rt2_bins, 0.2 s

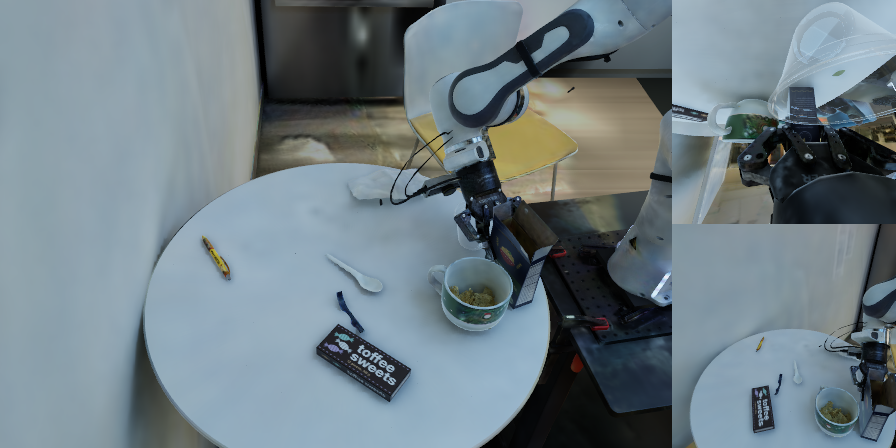R 379 41 63, -16 75 -64, -98 -22 -1, 44. Camera 847 787 922, -14 -71 -69, -98 18 1

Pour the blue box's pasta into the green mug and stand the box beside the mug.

0 128 128 128 128 128 128 245
